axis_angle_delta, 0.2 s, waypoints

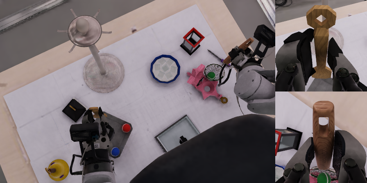R 362 -410 137, 61 -37 -70, -75 -55 -36, 23. L 369 76 237, 91 -34 -25, -34 -94 1, 14. Camera 195 35 1134, 19 -10 -98, -45 -89 0

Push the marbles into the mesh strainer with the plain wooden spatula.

right position: -0.2 0.2 -0.1; rotation: 0.42 0.28 -0.86 0.2; gripper: 0.8
left position: 0.0 0.0 0.0; rotation: 0.84 0.54 -0.09 0.1; gripper: 0.0
